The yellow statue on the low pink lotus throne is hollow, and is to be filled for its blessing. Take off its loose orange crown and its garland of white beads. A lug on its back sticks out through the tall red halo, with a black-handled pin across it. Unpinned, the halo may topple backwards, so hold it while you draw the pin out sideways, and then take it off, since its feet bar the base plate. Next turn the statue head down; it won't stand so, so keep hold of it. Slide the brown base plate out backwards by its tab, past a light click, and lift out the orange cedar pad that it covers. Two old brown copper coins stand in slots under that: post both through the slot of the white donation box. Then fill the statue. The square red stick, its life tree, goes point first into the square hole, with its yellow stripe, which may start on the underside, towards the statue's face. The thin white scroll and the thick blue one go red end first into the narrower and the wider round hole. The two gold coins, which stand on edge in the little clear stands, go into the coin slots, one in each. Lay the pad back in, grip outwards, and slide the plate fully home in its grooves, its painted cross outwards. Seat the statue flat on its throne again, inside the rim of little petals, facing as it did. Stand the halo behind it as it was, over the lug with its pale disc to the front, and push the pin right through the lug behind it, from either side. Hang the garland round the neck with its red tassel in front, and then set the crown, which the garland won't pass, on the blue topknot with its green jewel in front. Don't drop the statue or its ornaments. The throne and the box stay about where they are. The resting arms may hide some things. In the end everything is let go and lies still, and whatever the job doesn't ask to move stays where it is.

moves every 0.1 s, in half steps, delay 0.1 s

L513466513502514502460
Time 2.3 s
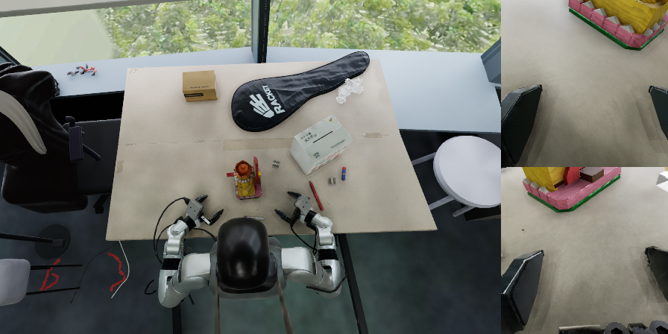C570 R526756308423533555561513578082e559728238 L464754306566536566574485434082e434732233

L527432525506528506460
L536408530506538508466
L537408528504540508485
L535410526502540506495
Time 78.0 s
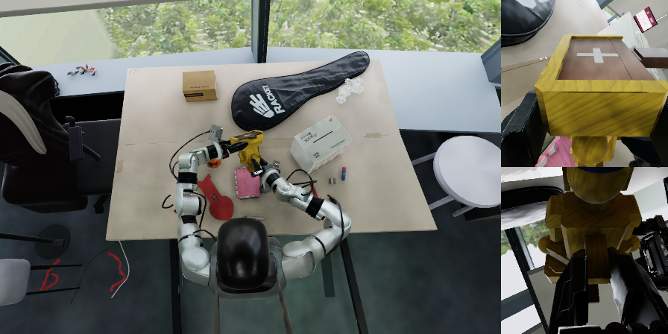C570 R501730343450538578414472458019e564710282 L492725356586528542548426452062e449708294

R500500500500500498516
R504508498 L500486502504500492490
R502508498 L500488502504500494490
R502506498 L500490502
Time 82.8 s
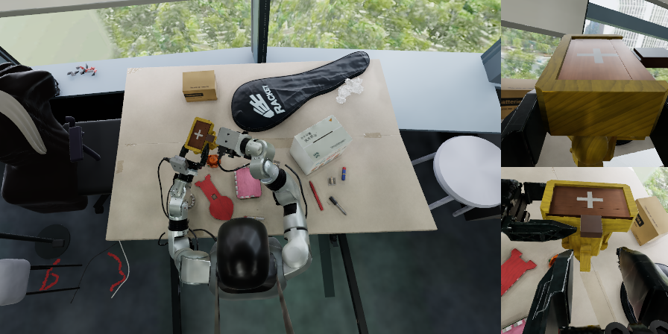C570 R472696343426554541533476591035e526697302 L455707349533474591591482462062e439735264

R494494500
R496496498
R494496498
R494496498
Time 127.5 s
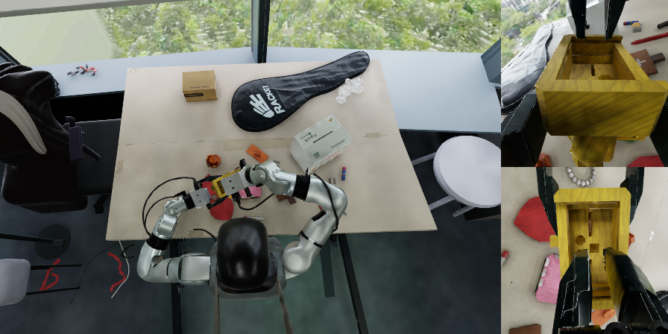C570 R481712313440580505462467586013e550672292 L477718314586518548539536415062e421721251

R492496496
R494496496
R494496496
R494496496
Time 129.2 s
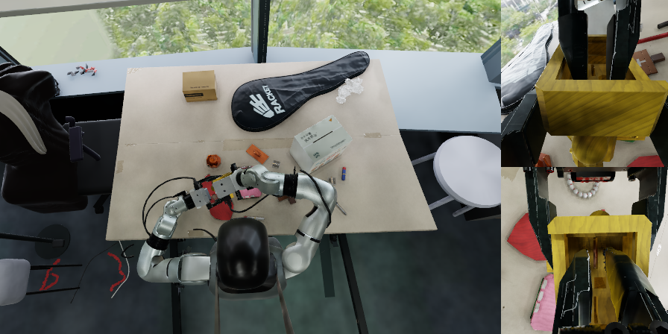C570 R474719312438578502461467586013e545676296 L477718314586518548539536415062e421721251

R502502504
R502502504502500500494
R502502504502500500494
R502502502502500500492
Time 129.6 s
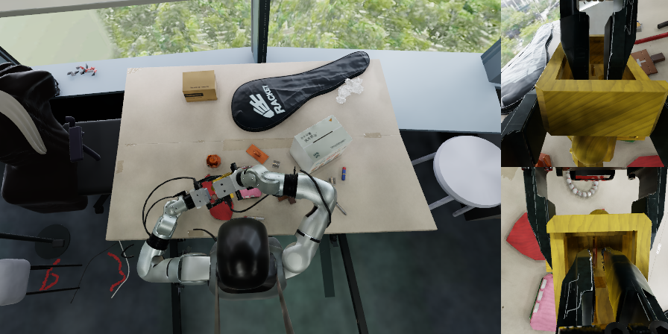C570 R474720312438578503461467586004e545676296 L477718314586518548539536415062e421721251

R502500502502500500494
hold
hold
hold
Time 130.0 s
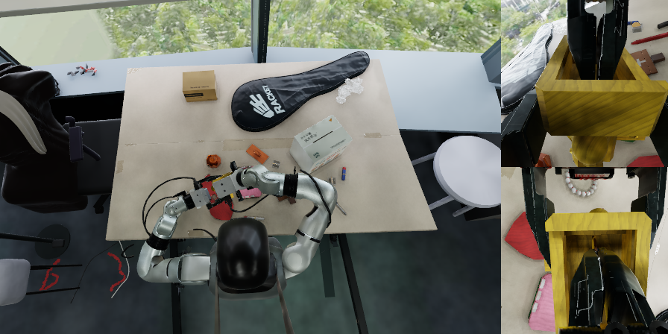C570 R474720312438578503461466586001e545676296 L477718314586518548539536415062e421721251

R506486496
R510474495
R521444487
R527422481
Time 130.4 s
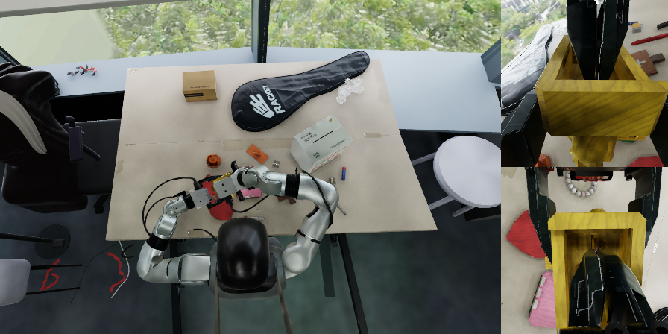C570 R476716312439579504461466586001e547674295 L477718314586517548539536416062e421721251

R515438481
R503474482
R499496490
R496498494
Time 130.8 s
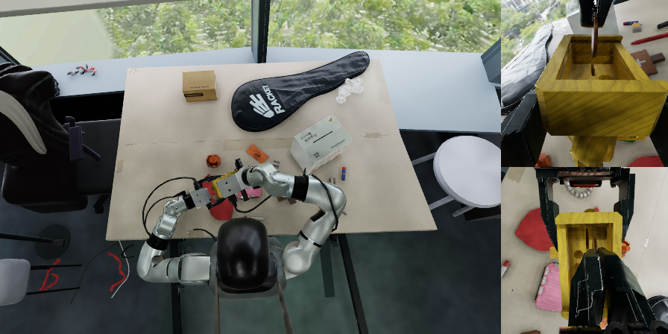C570 R479709310438579504462465586001e549671292 L477718313586518547539536415062e421721251

R496498496
R496498496
R498498496
hold
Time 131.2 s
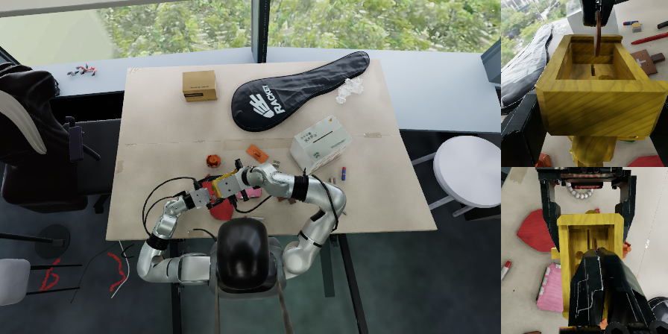C570 R478708310438579504462466586001e549671292 L477718313586518547539536415062e421721251

hold
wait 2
R529476526513506491499
R559452551525512483499
R577452564529514480499
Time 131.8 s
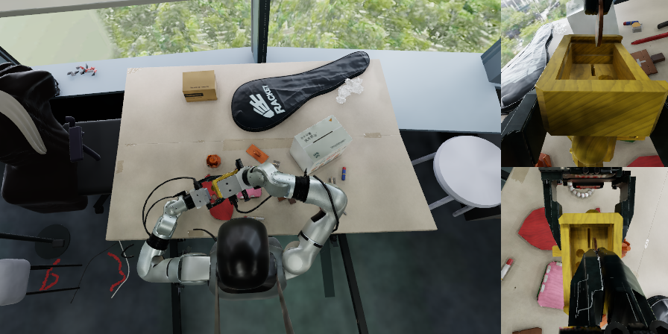C570 R482704313441580510462462584001e550669290 L477718313586518548539536415062e421721251

R577472560523512479499
R573484556521508479499
R573490554519508477499
R577494554519508475499
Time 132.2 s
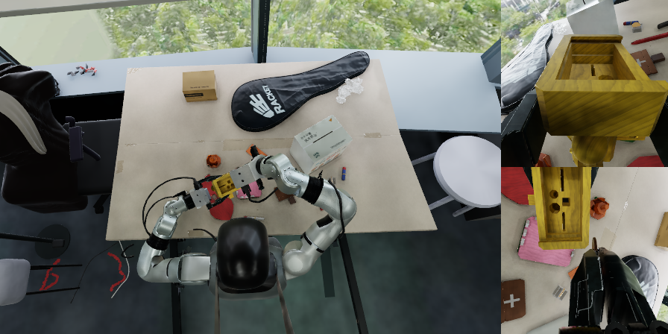C570 R495699322452584524461455581001e554667286 L477718313586518548539536415062e421721251

R577496552517506475499
R579500552517506475499
R579504550516506473499
R579508550514506473499
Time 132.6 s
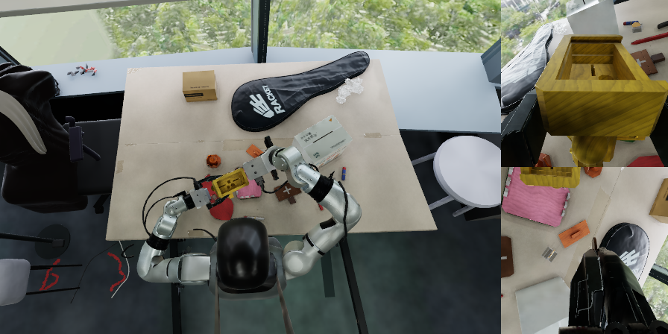C570 R508698331464587534457453577001e557667284 L477718313586518548539536415062e421721251

R581514549510506470499
R583518549510508470499
R584520547508508470499
R584524545506508470499
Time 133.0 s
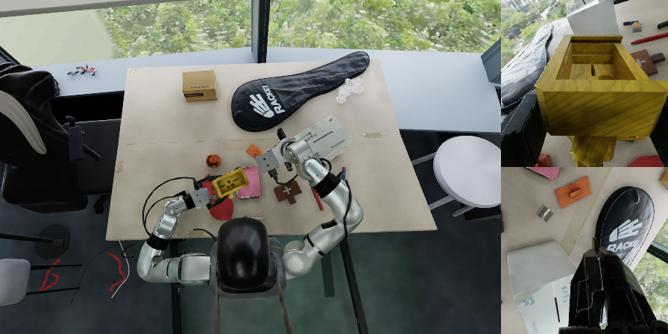C570 R523700340482589541452456575001e558669284 L477718313586518548539536415062e421721251

R582526543504508470499
R582528541504508468499
R580530540502508468499
R580534538500510468499
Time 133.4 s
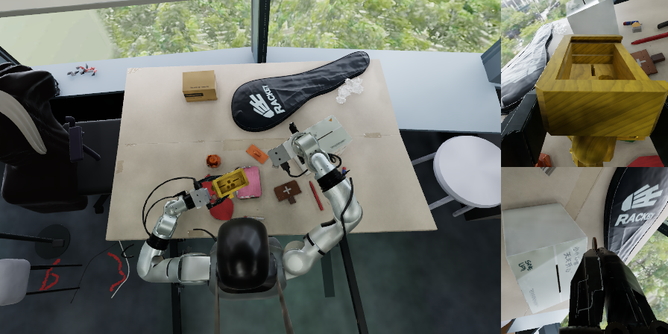C570 R536705347499590543448463577001e557670285 L477718313586518548539536415062e421721251

R578534536498510470499
R578536534496510468499
R574534532496510470499
R567532528496510472499
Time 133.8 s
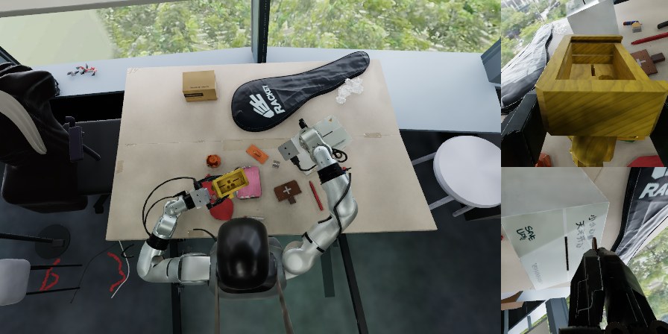C570 R547710352514590541446472579001e556672288 L477718314586518548539536415062e421721251

R549522517497508480499
R541520512495508484499
R538520510495508486499
R536520510495508486499
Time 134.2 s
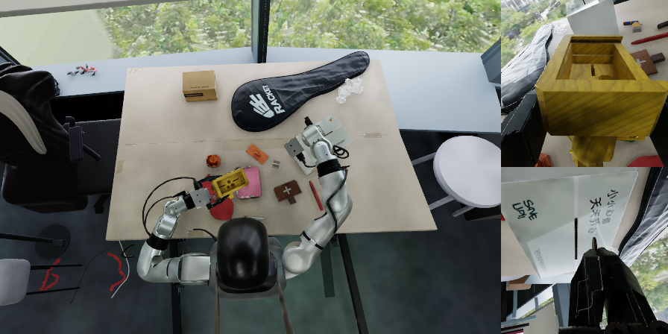C570 R553713355524589538447480582001e553674291 L477718314586518548539536415062e421721251

R532516508495506488499
R528514506495506488499
R526512505497504490499
R526512503497504490499
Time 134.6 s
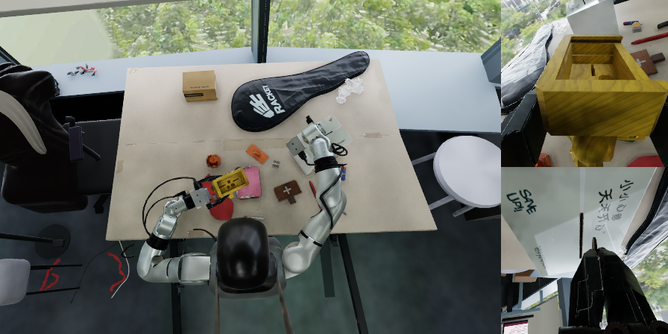C570 R556716356530589535448484584001e550676294 L477718314586518548539536415062e421721251

R526512503497504490499
R524512503497504490499
R520508501498504492499
R514504499498504494499
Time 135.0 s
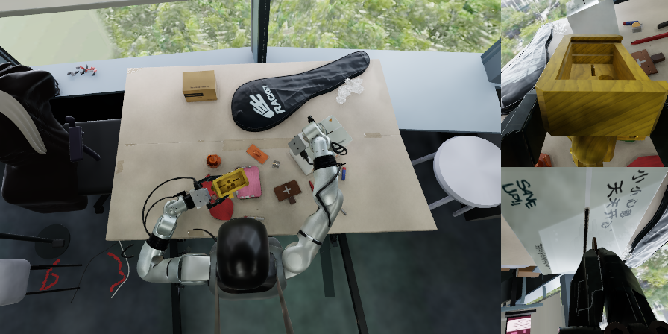C570 R559717357533588534448487584001e549677295 L477718314586518548539536415062e421721251

R512502499
R512502499
R510502497
R510504497
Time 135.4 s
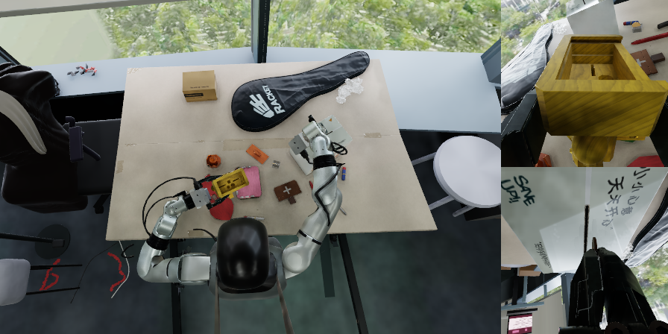C570 R559717357534588534449487585001e549677295 L477718314586518548539536415062e421721251

R508504498
R506500498
hold
hold
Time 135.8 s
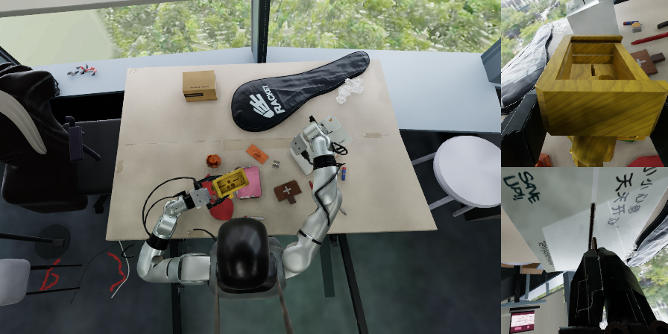C570 R560718357535588533449488585001e549677295 L477718314586518548539536415062e421721251

hold
hold
R500508502
R500516504
R500520504
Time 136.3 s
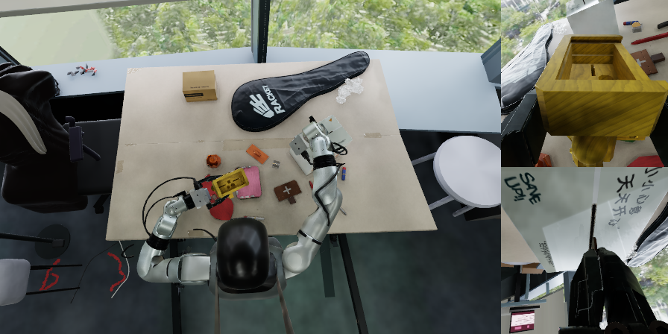C570 R560718357535588533450488586001e549678295 L477718314586518548539536415062e421721251

R498520502
R496514504
R496510504
R502506500
